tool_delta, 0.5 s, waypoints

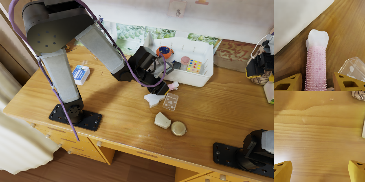R 442 409 356, 3 98 21, 99 0 -17, 65. L 126 535 397, 78 63 6, 33 -33 -88, 34. Camera 560, 1 82 58, 100 -1 0

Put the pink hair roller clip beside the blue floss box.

R500500500500500500501 L499496509501502499499
